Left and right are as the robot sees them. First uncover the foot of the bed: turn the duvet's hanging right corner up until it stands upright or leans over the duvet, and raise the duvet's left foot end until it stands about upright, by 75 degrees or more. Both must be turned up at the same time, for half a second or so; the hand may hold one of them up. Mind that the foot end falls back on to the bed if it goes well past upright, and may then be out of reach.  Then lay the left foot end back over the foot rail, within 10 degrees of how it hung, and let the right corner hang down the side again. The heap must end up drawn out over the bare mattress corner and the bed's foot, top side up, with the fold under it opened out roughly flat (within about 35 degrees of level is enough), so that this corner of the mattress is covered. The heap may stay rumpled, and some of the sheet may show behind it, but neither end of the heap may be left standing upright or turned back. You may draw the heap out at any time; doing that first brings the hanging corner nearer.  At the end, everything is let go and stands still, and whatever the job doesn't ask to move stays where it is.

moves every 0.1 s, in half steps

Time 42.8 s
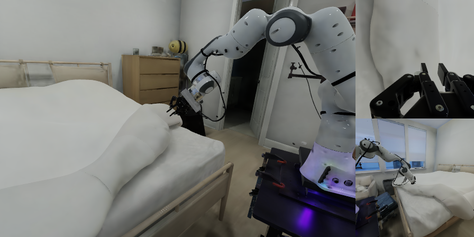C518 R491575494429570510431429511024e590465410

R510514501496504450505
R508514503496504450511
R506516502496504450506
R504522499493502451511
R504526501494500449505
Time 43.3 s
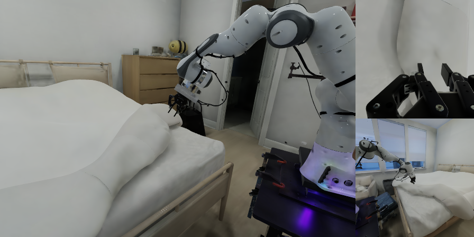C518 R495575492456590506412455514038e588466405

R503528503494500449512
R503528503495498447506
R494526504498498463505
R492524506498498461505
R496526501496498456506
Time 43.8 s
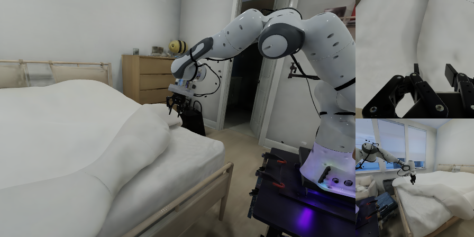C518 R499577491482598501403482514050e583472404

R493522502497498465505
R484520505501498479500
R482520509501498490500
R485518508500498494500
R488514504
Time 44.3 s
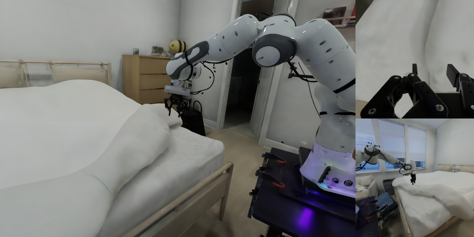C518 R499578491493600501401492514053e580478404

R487512502
R487510502
R487508500
R492506499
R494502498
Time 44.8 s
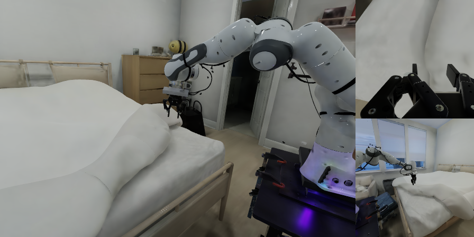C518 R498580492495600501401494513053e579480405

hold
R499496497
R501496498
R501498496
R501498496
R500498494
R500498494
R500498494
R499498496
R487524500
R475550504
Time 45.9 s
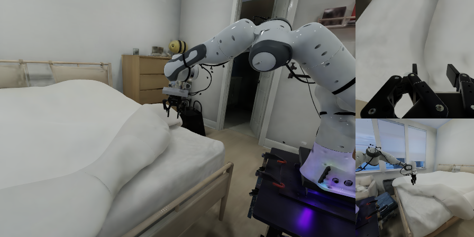C518 R497581491494600500401494513053e578482406

R463574511500500500500
R454590523
R452600530503498497496
R451602532506498496500
R461576529505498497500
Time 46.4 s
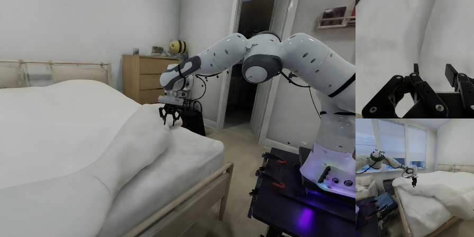C518 R492594492495600499401495513049e575492411

R467570523
R471562518
R475550513
R482548511
R484548509
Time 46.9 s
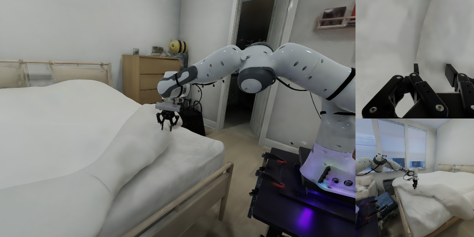C518 R489603494495600499401496513049e574500415

R487542508
R489540509
R490538509
R490536509
R490536509
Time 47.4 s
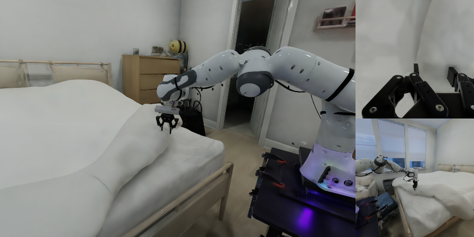C518 R488607494496600499401496513049e574504416

R490536509
R490536509
R492532510
R492526510
R490522509
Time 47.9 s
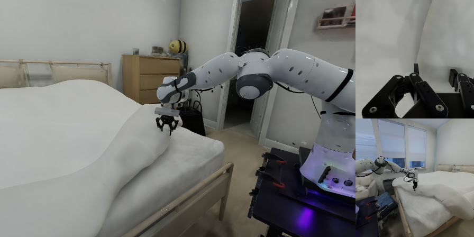C518 R488610493496600498401497513049e573506416

R490518509
R490518509
R490518509
R492518510
R495514509
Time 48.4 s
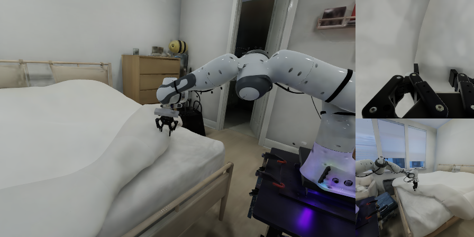C518 R487611494495600499401496513049e573507417

R497510508
R501510504
R503510503
R503510503
R503508503
R503508503
R503508503
R503508503
R503508503
R503508503
R503508503
R503508503503500499460
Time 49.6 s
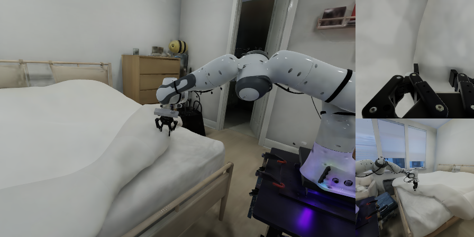C518 R487611494495600499401495513048e573508417

R503508503503500499460
R505510504501500498460
R514512503499500496464
R510512501501500496468
R506514502501500498472
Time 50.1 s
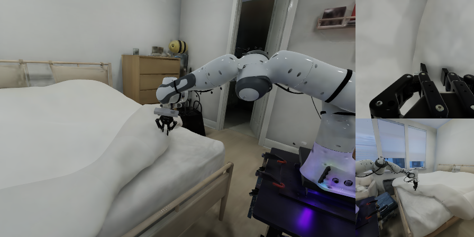C518 R487610494495600499401495513025e573508417

R506510502503500499475
R506510502503500499475
R506512502503500499475
R506512502
R506510502
R506510502
R506510502
R506510502
R506510502
R506510502
R506510502
R506510502
R506510502
R506510502
R506510502
R506510502
R506510502
R506510502
R506510502
R506510502
R508512501503502499514
R511514499502502501505
R513514498502502501508
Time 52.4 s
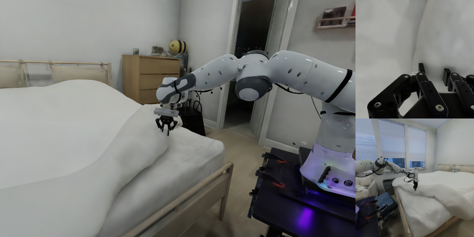C518 R487610495495600499401495513030e573507417

R514514496
R522516493502502501506
R522516493
R526518492504502508500
R530516491503500516500
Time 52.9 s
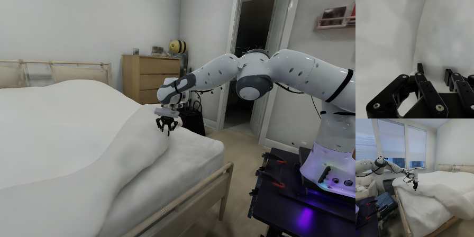C518 R487611495492600500402492515035e573506415

R535518491504498520500
R540518488506498521500
R542516489503498516500
R547516486504496514500
R554516484502496513500
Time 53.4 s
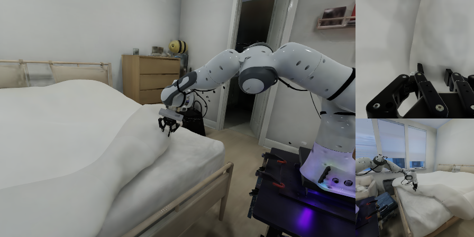C518 R487612495477597504404477516036e573500411

R554514483501496511500
R553514482
R549514479499494497500
R549512479497494495500
R549512479496494492500
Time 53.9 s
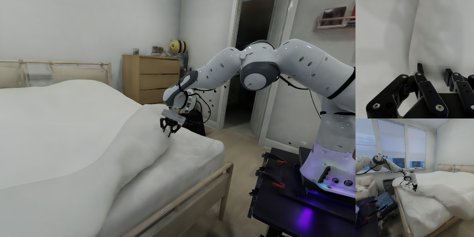C518 R488612496471596506406470516036e573498410

R549512479496494492500
R549512479496494492500
R549512479496494492500
R549512479496494492500
R549512479494494492500
R549512479494494492500
R549512479494494492500
R549512479494494492500
R549512479494494492500
R500500500500500500500
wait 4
R501502498497498495500
R499502496498496489500
R500502494495496484500
R498502493494494481500
R496502492493494483482
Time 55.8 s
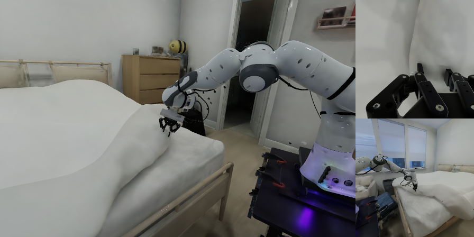C518 R487612496476597505404475515035e573499411

R494502492496496488482
R496504492496496492485
R503506491496496492493
R503506491496496494494
R503506491497496495494
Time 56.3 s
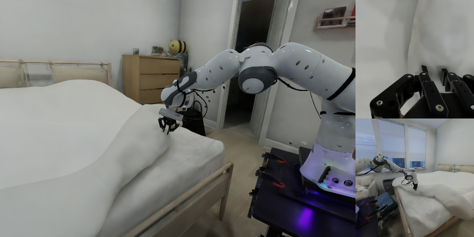C518 R486611496477597504404477515024e573501412

R503506491497496495490
R503506491497496495490
R503506491497496495490
R503506491497496495490
R503506491497496495490
R503506491497496495490
R503506491497496495490
R503506491497496495490
R503506491497496495490
R503506491497496495490
R503506491497496495490
R503506491497496495490
R503506491497496495490
R503506491497496495490
R503506491497496495490
R503506491497496495490
R503506491497496495490
R503506491497496495490
R503506491497496495490
R503506491497496495490
R503506491497496495490
R503506491497496495490
R503506491497496495490
R503506491497496495490
R503506491497496495490
R503506491497496495490
R503506491497496495490
R503506491497496495490
R503506491497496495490
R503506491497496495490
R503506491497496495490
R501496492497496490490
R501486492498496489490
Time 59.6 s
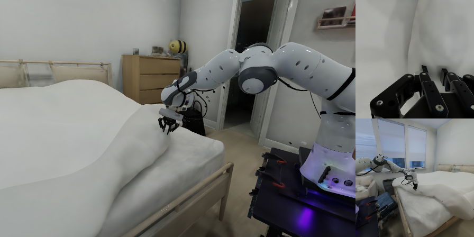C518 R486611496478597504404478515024e573501412

R500478494496496486490
R498468493496498486490
R498458493495498484490
R496450494496498482490
R496446494494498479490
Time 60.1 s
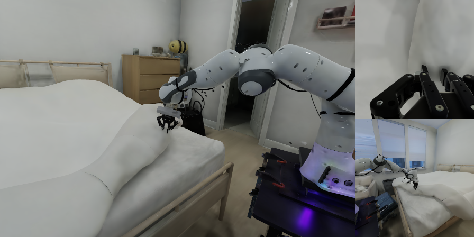C518 R486608496485599503402484515024e573502413

R498444493494498479490
R500446494494498479490
R500446494495498477490
R504446493495498477490
R507446492495498477490
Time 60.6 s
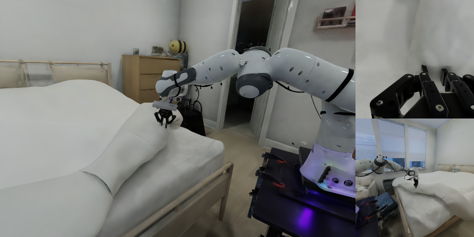C518 R484600497493600501401493515024e574505417

R513448492496498482490
R518446491496498486490
R525444489498498489490
R529438489498498489490
R531444489498500489490
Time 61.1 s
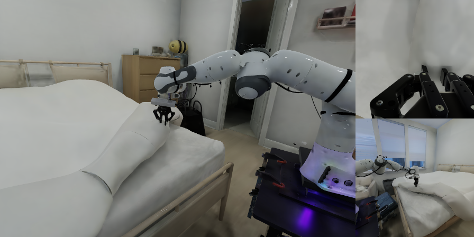C518 R483596497496600501401496514024e574506419

R531448489497500490490
R531454489497500490490
R531458489497500490490
R531458489495500490490
R531458489495500490490
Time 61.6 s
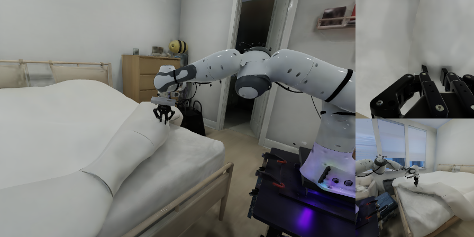C518 R483594497497600502401496514024e574505418

R531462489495500490490
R529474489496502492490
R525490489496502494490
R520506492
R513514492
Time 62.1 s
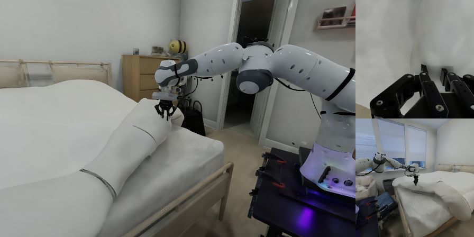C518 R486589496500600500401499515024e575501417

R506514494
R500512494
R497506495
R493504496
R493502496
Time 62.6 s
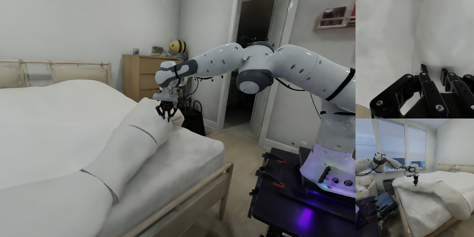C518 R488590496501600500401501515024e575500417

R493502496
R491502495
R491502495
R493502496
R493502496
R493502496
R493502496
R500490494
R508480494
R515468492501498503490
R522456491
R527448488498500506490
R531446489497502508490
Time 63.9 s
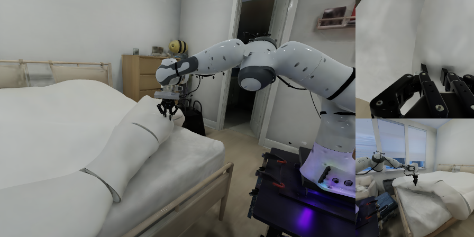C518 R491585495502600501401502514024e575496413

R534446488497502508490
R536446487499502508490
R538448488499502508490
R539448486499502508490
R541450486499502508490
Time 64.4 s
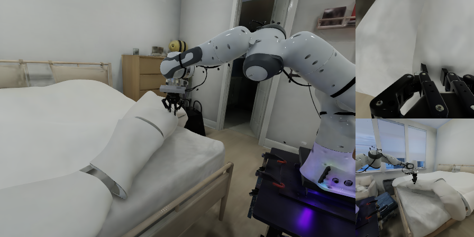C518 R498577494501600500401501514024e576487407

R541452484499502508490
R541454484501500509490
R541454484501500509490
R541456484501500509490
R541456484501500509490
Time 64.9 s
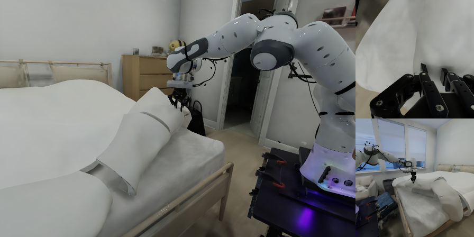C518 R507570493501600500401501515024e579478402

R526466486501500509490
R510474489501500509490
R496482492503500510490
R487486494503500510490
R483488494504500508490
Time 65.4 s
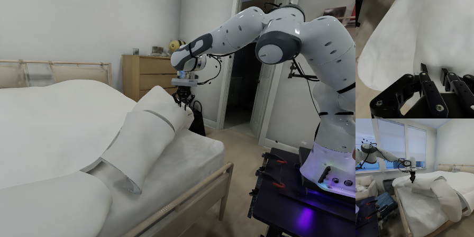C518 R512568492500600499401501515024e582474399

R481486494504500508490
R479486493504500508490
R479486493504500508490
R479486495504500508490
R479486495501500509490
R479486495501500509490
R479486495501500509490
R479486495501500509490
R479486495501500509490
R494480492503500510490
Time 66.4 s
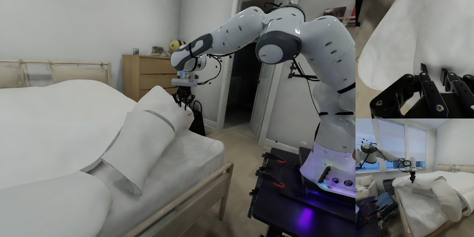C518 R512568492501600499401501515024e582473399

R512474489503500510490
R528468486502500511490
R537464483501500511490
R544464481501500511490
R546466482501500511490
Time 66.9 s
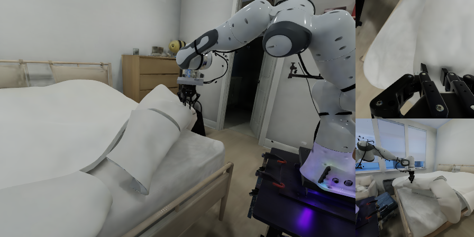C518 R520565491500600500401499515024e586468395

R551472481502500511490
R553474480502500513490
R553480480502500513490
R553482480502500513490
R553488482502500513490
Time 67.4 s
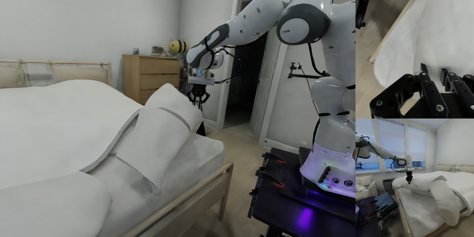C518 R533564488497600500401497515024e592460390

R553490482502500513490
R550494483504500514490
R549494487504500514490
R542496489504500514490
R532496494504498514490e557456507
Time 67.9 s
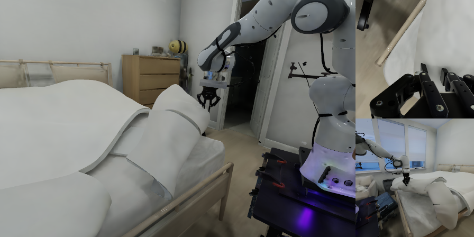C518 R546567484496600499401496515024e599454387

R520494498506498515490e554460510
R501486503506498515490
R494482504506500515490
R489480507506500513490
R489480509506500513490
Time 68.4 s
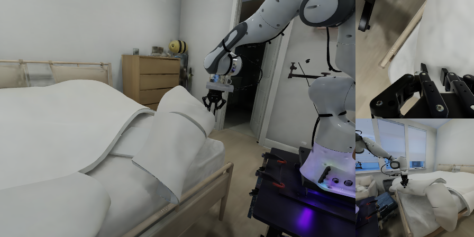C518 R553570482494600499401494515024e604450387

R488478511506500513490
R487478513506500513490
R485478512506500513490
R482478515506500513490
R478474516506500513490
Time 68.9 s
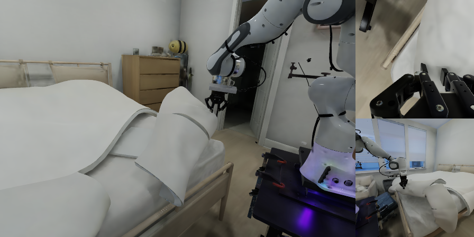C518 R556571481494600499401494515024e605449387

R473472518506500513490
R468472519506500513490
R466470520506500513490
R466470520506500513490
R466470520506500513490
R466470520506500513490
R466470520506500513490
R466470520506500513490
R466470520506500513490
R466470520506500513490
R466470520509500511490
R465470522509500511490
R500500500500500500490
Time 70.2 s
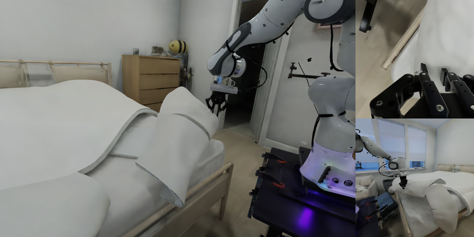C518 R557572481494600499401494514024e606449387

hold
R496498501
R481488506
R471482511502500507490
R466478512504500508490
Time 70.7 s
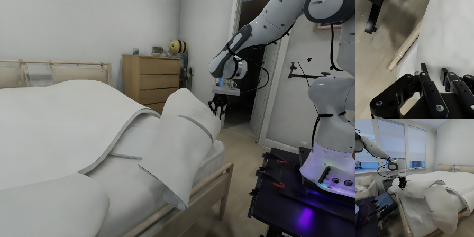C518 R561574479497600497401497514024e606449387

R466478514504500508490e500500500
R466478514504500508490
R477492511506500515490
R490504509507500522490
R501516509512502527490
R505520510514502532490
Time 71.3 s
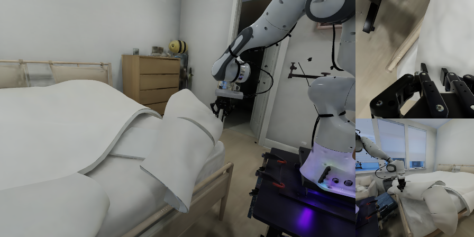C518 R565578478493600499401494513024e607448388

R503522510512504534490
R502522513512504534490
R499524516508506532490
R499524521509506530490
R498522525509506529490
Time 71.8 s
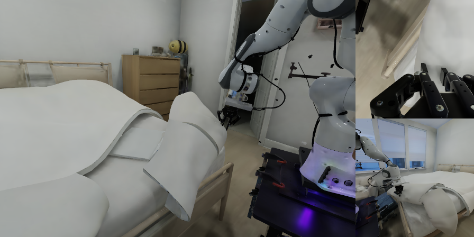C518 R572589475481598500403482513024e610446394

R499522527510506527490
R499522529511506525490
R500522532510506520490
R502524532511506518490
R503528535512506515490
